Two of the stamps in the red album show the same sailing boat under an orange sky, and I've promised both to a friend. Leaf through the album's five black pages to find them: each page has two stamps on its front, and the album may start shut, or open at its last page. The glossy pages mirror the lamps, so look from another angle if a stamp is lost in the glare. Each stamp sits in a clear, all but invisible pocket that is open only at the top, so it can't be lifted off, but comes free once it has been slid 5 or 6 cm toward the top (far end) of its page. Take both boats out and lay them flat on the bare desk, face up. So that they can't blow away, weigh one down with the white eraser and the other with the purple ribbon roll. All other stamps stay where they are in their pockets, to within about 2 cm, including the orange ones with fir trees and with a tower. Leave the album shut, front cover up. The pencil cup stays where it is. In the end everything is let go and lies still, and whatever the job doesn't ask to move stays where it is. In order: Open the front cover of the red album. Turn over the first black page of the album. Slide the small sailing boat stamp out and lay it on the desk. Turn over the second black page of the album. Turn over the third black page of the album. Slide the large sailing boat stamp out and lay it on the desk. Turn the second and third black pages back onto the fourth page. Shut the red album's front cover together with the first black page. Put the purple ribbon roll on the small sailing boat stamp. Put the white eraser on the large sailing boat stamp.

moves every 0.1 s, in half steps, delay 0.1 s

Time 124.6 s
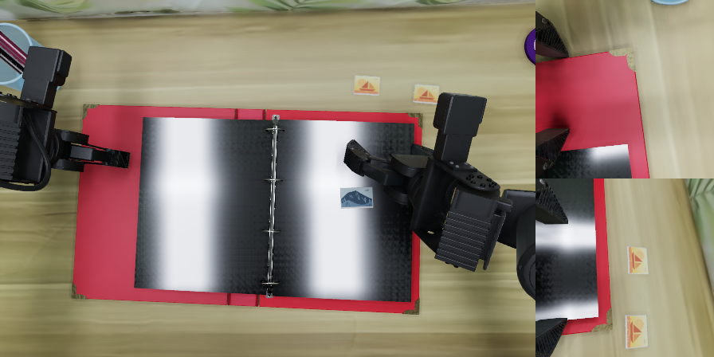C586 R536676277480587544597524496100e588612180 L422680274507600502599494484081e386585213

R490500501 L514500499
R490498505 L514500499
R488498505 L518498499
R484496503 L522498499e498492504
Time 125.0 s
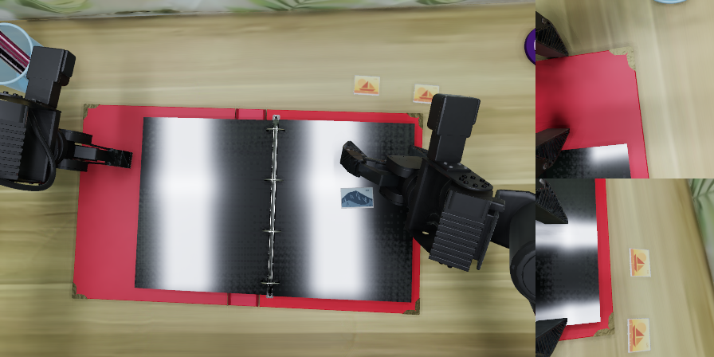C586 R535677277482588544597522495100e587613181 L423680274505600502599496485081e386585214

R484496503 L520498499e496490504
R484496501 L518496497
R484494501 L518492497
R484494501 L518486499
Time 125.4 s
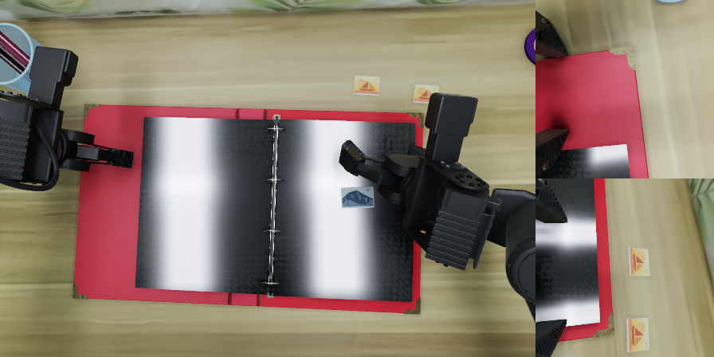C586 R535677278483588544597522495101e587613181 L423680274504600502599496485081e385584213

R484494501 L518486501514500493500
R484494499 L518488503527500490500
R484494499 L518492497531500490500
R484496499 L518494493531500490500
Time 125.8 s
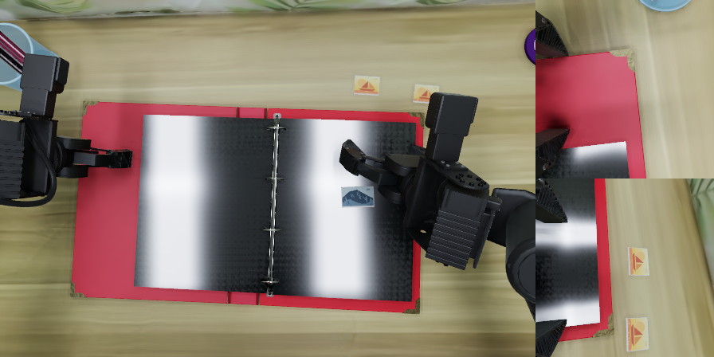C586 R535677278483588544597522495101e587613181 L423678275507598518599496485081e380582205

R484496499 L518494495529498488500
R484496499 L518494495525494488500
R484496499 L518492495519488485500
R484496499 L520490495515486481500
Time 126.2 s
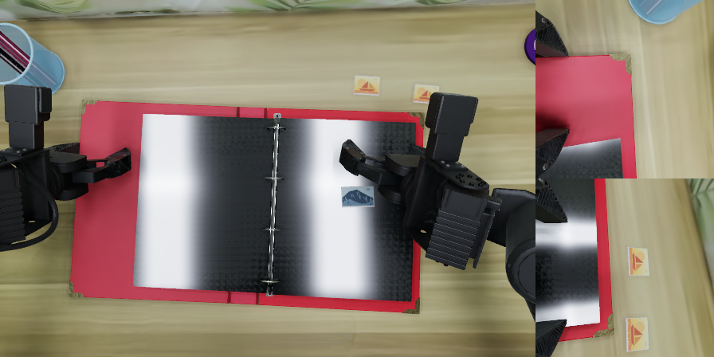C586 R535677278483588544597522495101e587613181 L423677277511592538599492490081e374579194

R484496499 L518488497509486479500
R484496499 L518488499505484478500
R484496499 L518482499502490474500
R484496499 L520480497501496476500
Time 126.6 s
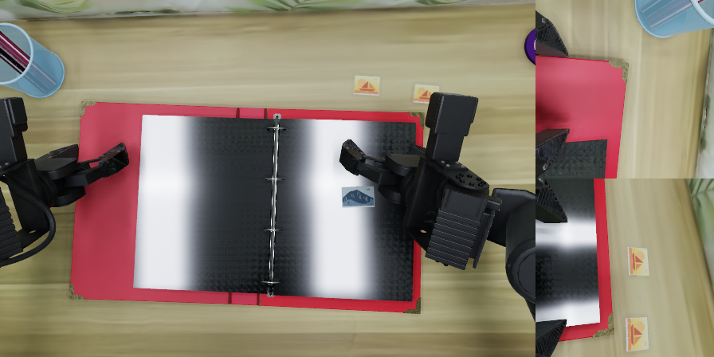C586 R536677278483588544597522495101e587613181 L424675277518588544598479501081e371575189

R482494499 L518482497499498478500
R482494499 L518488497499500484500
R482494499 L518488495499502486500
R482494499 L518486495501504484500
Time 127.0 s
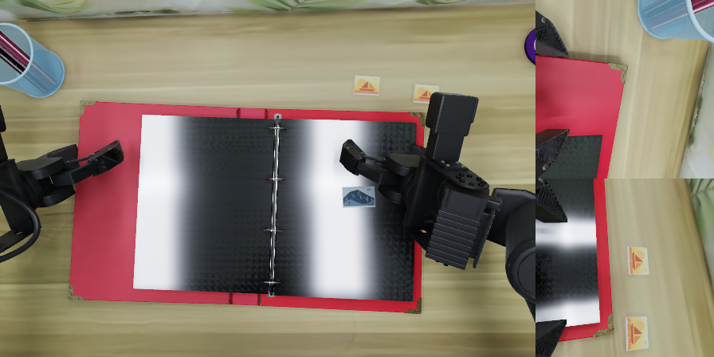C586 R536677278483588544598521494102e587613181 L424672277526586545595470502082e370572188

R482494499 L516484495501506482500
R482494499 L516486495499504484500
R482494499 L516490497499502490500
R482494499 L516496497500502494500
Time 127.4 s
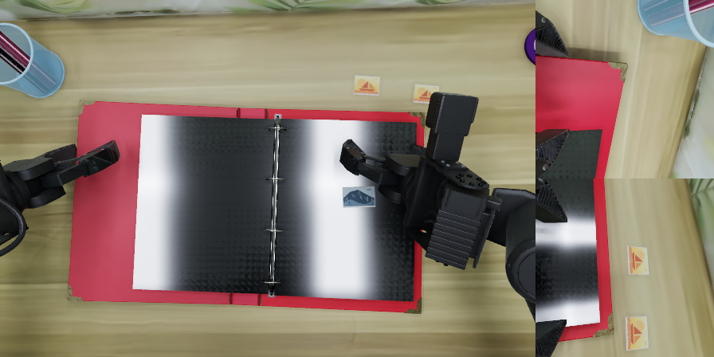C586 R536677278483588544598521494102e587613181 L424670277533583545593463501082e369570187

R482494499 L516496497
R482494499 L516496497
R482494499 L516496497
R482494499 L516496497
R482494499 L516496497
R482494499 L516496497
R482494499 L516496497e507526484
R482494499 L516496497e516550469
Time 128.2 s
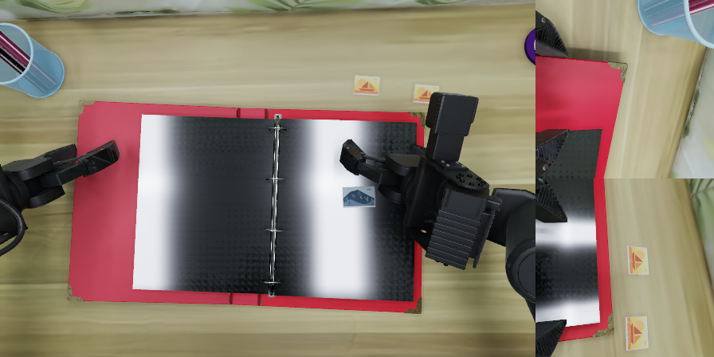C586 R536677278483588544598521494102e587613181 L424670277533584544593464500082e370572186

R482494499 L516496497e522562463
R482494497 L516496497e526564464
R482494497 L516496497e532564468
R482494499 L516496497e534562472
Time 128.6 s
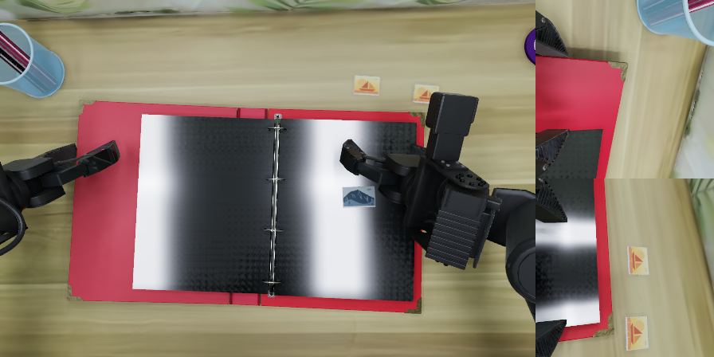C586 R536677278483588544598521494102e587613181 L424670277532584544593464500082e375585179

R482494499 L516494497e539560476
R482494499 L516494497e543560481
R482494499 L516494497e547560485
R482494497 L516496497e549558489
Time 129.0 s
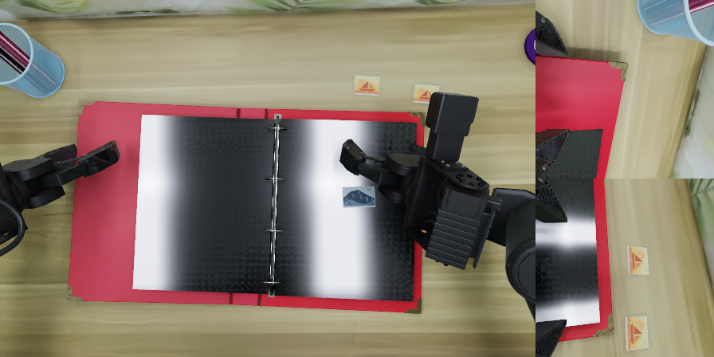C586 R536677278483588544598521494102e587613181 L424671277532584544593464500082e384597176

R482494497 L516496499e552554495
R482494499 L516494501e554552499
R482496499 L516490503
R482496497 L516488503
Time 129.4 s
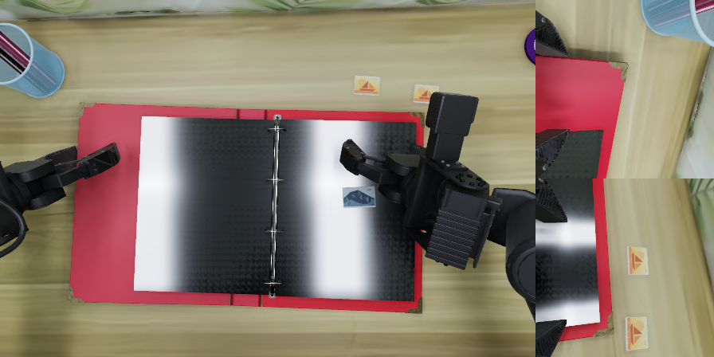C586 R536677278483588545598521494102e587613181 L424671276532584544593463501082e391604175

R482494497 L516490501
R482494497 L516492501
R482494499 L516494501
R482494499 L516494501
R482496497 L516494501
R482496497 L516494499
R484496497 L516476497499506488500
R484494499 L514456497501510480500
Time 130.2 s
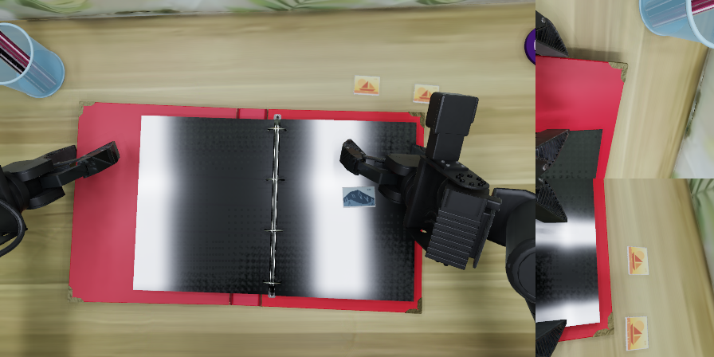C586 R536677278483588545598521494102e587613181 L424669277534583544592462500082e390604175

R484494499 L514442497501508482500
R486496497 L514442497499504490500e470472506
R488496497 L522436499499504488500e468468506
R490496499 L526436498499504486500
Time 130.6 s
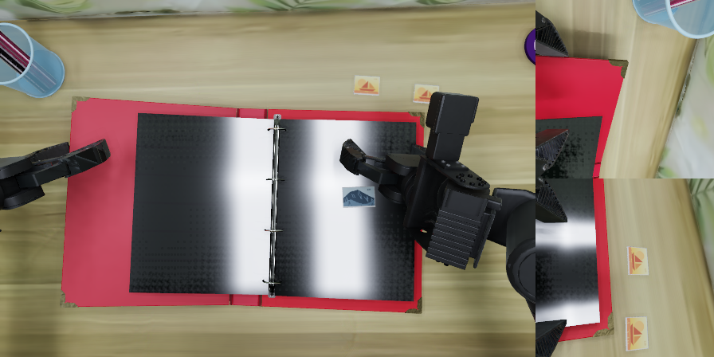C586 R536677278483588545597522495102e587613181 L426658276544579542588453497082e387600176

R492496498 L532434498503500482500
R492496498 L536430498507498482500
R492496498 L524454499505498488500e485482485
R496496498 L524456499503498490500e481478489
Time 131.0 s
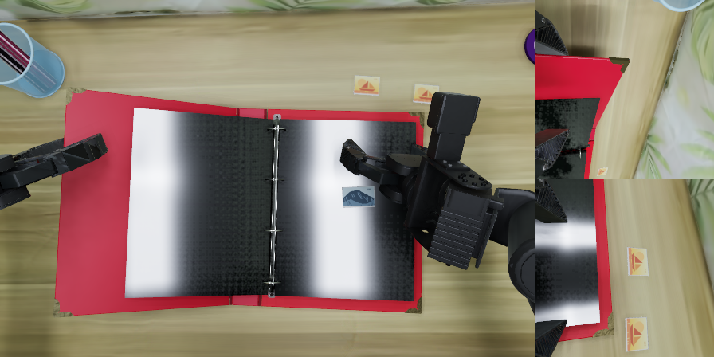C586 R535676278482588544597523495101e588613181 L433644277552572545582442497081e384597175

R498496498 L528448494501498490500
L526454496502500492500
R502500498 L522462497502500494500
R504500498 L526460498502500494500
